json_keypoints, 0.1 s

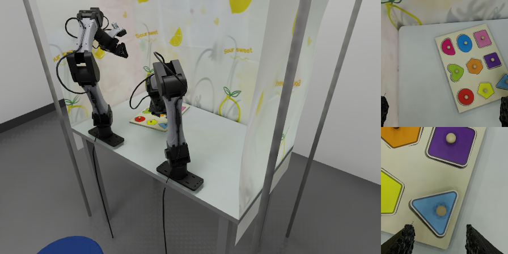R 245 67 80, 44 19 -88, 48 -87 5, 44. L 217 306 357, 65 -8 -75, -11 -99 0, 93. Camera -633 -763 787, 67 51 -54, 60 -80 0
{"right": {"points": [191.6, 44.3, 184.8, 229.2, 95.5, 78.1, 260.3, 39.3, 81.4]}, "left": {"points": [139.1, 315.4, 447.0, 211.0, 250.0, 356.7, 223.9, 362.6, 356.5]}}

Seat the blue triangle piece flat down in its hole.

{"right": {"points": [199.4, 48.7, 168.5, 238.0, 98.2, 61.4, 268.8, 42.6, 65.7]}, "left": {"points": [139.0, 315.3, 447.0, 211.0, 249.7, 356.7, 223.8, 362.9, 356.5]}}
